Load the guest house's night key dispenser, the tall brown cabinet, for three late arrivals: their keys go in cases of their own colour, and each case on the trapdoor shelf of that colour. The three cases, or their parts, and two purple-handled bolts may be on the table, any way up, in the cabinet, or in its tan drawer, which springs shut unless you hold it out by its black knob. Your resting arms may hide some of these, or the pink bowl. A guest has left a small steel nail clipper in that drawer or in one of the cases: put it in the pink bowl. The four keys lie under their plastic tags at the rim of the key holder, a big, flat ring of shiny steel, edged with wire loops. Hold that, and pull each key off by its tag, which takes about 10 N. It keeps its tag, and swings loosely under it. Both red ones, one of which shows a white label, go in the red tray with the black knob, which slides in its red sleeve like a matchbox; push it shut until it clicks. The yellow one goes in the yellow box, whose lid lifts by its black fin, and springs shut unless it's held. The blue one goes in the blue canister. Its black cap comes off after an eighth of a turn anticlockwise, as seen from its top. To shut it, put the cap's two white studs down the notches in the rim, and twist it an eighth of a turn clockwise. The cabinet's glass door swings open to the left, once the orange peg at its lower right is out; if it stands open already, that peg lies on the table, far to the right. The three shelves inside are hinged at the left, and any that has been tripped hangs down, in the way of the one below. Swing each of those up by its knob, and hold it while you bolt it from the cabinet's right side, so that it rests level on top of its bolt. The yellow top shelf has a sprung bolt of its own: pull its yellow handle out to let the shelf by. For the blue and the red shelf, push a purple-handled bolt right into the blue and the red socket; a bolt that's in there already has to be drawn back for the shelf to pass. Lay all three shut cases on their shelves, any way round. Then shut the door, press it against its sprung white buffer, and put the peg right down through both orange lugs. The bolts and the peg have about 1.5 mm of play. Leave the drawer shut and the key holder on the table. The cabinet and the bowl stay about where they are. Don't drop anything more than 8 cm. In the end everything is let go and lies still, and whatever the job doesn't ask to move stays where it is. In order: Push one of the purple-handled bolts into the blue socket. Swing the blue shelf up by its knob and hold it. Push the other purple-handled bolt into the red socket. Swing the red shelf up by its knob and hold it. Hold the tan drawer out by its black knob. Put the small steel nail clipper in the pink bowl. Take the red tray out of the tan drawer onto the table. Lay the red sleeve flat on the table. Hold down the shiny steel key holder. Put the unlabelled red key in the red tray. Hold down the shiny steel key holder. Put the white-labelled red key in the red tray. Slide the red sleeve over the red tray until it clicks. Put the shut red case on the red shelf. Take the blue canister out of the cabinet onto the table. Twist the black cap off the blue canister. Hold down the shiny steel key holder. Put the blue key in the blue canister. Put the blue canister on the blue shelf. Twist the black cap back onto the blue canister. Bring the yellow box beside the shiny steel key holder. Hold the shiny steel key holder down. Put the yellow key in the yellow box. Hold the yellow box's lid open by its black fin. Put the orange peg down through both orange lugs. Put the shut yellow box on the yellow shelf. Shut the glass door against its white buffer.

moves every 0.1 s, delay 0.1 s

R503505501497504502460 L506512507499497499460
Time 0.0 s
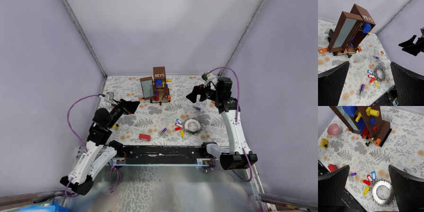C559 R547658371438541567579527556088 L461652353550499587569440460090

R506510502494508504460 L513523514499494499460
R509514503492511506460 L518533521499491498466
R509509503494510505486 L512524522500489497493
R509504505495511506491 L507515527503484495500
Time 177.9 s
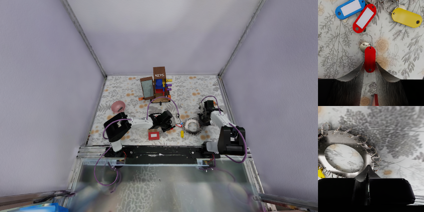C559 R576734345492598517600507503000 L516736342559579516525501403022

R519517487492497490500 L502498499
R519517487493497490500 L502498499
R519517487493497490500 L502498499
R519517487493497490500 L502498499
R519517487493497490500 L502498499
R519517487492497490500 L502498499
R519517487492497490500 L502498499
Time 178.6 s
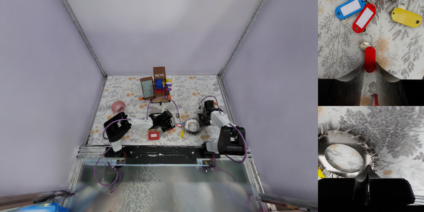C559 R576734345492598517600507503000 L516736341560579515524500403022

R519517487493497490500 L502499499
R519517487493497490500
R519517487493497490500
R519517487493497490500
R519517487492497490500 L495492505505502494490
R519517487493497490500 L488485510510504488490
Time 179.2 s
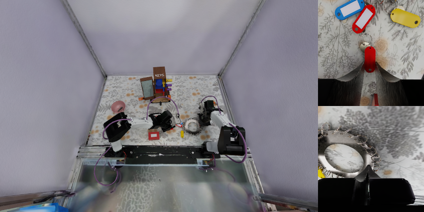C559 R576734345492598517600507503000 L516736341560579515524500403022

R519517487493497490500 L483477515515506483490
R519517487492497490500 L486468522519507479490
R519517487492497490500 L492464525521509478490
R519517487493497490500 L494464524521510478490
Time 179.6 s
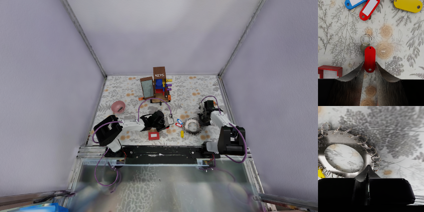C559 R576734345492598517600507503000 L507732343569570520521507402022

R519517487493497490500 L492465527516510483490
R519517487492497490500 L490466529511510489490
R519517487492497490500 L483476529501510499490
R519517487493497490500 L477488525494510507490
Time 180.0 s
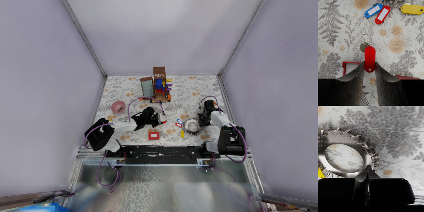C559 R576734345492598517600507503000 L501724351579556524517517403022

R519517487492497490500 L482494516492510509490
R519517487492497490500 L481503509489510511490
R519517487493497490500 L480514501486509512490
R519517487493497490500 L479515502485508513490
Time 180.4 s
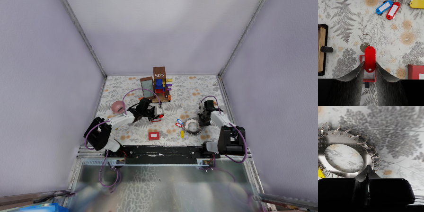C559 R576734345492598517600507503000 L495718359577561518511515402022

R519517487492497490500 L481511504488506510490
R519517487492497490500 L487511501490505508490
R519517487492497490500 L492513498492505505490
R519517487492497490500 L495515498493504504490
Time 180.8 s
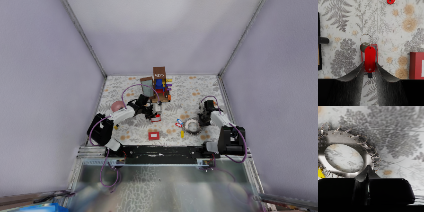C559 R576734345492598517600507503000 L489721361572569509506507400022

R519517487493497490500 L497514501494503503490
R519517487493497490500 L498511504495502502490
R519517487492497490500 L499510505496502502490
R519517487492497490500 L500508505497502501490
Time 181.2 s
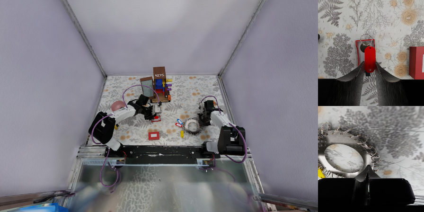C559 R576734345492598517600507503000 L487725360569572505504503400022

R519517487492497490500 L502506504497502500490
R519517487493497490500 L503504504497501500490
R519517487493497490500 L503503504497501500490
R519517487492497490500 L503502504497501500490
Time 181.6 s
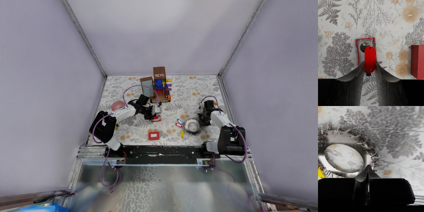C559 R576734345492598517600507503000 L486726360568573504503503400022

R519517487492497490500 L503502504
R519517487493497490500 L503502504
R519517487493497490500 L503502503497500499490
R519517487493497490500 L503502503497500499490
R519517487492497490500 L503502503497500499490
R519517487493498490500 L503502503497500499490
R519517487493497490500 L503502503497500499490
R519517487492497490500 L503502503
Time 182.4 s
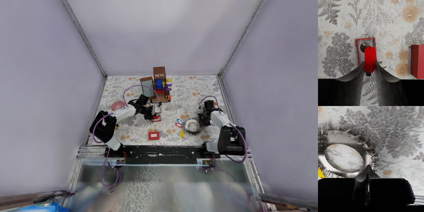C559 R576734345492598517600507503000 L486726360568573503503502400022

R519517487493497490500 L503501503
R519517487493497490500 L502500501
R519517487493497490500
R519517487492497490500
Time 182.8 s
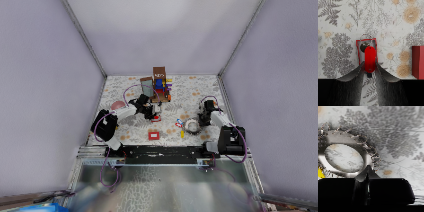C559 R576734345492598517600507503000 L487726361569572502503501400022

R519517487492497490500
R519517487493497490500 L498500503499501500490
R519517487493497490500 L495500505
R519517487492497490500 L495501504
R519517487492497490500 L496501501
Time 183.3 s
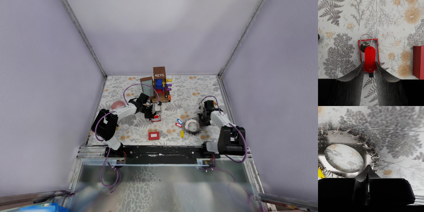C559 R576734345492598517600507503000 L486726363569572502503500400022

R519517487493497490500 L500507497500502507490
R519517487493497490500 L503513495500503513490
R519517487493497490500 L503518496500502518490
R519517487492498490500 L501522496501501522490
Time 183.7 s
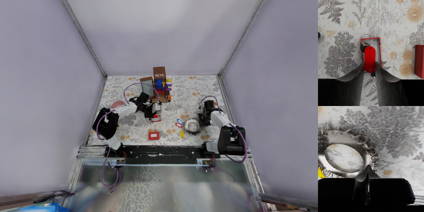C559 R576734345492598517600507503000 L487727363566575501502499400022

R519517487492497490500 L493525495500500517490
R519517487493497490500 L487526495500498511490
R519517487493497490500 L486523497500497505490
R519517487492498490500 L486526498500497504490
